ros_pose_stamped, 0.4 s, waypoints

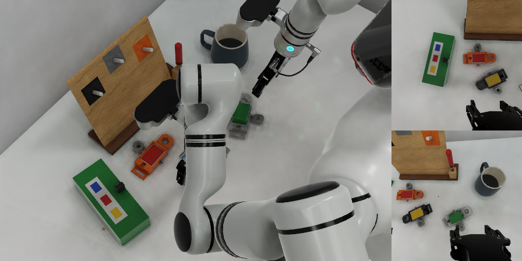R 298 -135 122, 19 5 -98, 6 -100 -3, 62. L 279 114 113, 0 1 -100, 5 -100 0, 62. Camera -31 463 1079, 33 -37 -87, -75 -66 0
right_pose: {position: {x: 0.2984, y: -0.1354, z: 0.1221}, orientation: {x: -0.995, y: -0.028, z: -0.096, w: 0.020}}
right_gripper: {position: 0.0620}
left_pose: {position: {x: 0.2786, y: 0.1136, z: 0.1129}, orientation: {x: -1.000, y: -0.024, z: -0.002, w: 0.003}}
left_gripper: {position: 0.0620}

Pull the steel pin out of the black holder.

right_pose: {position: {x: 0.2920, y: -0.1305, z: 0.1162}, orientation: {x: -0.999, y: -0.024, z: -0.036, w: 0.006}}
left_pose: {position: {x: 0.2783, y: 0.1135, z: 0.1126}, orientation: {x: -1.000, y: -0.024, z: -0.001, w: 0.002}}
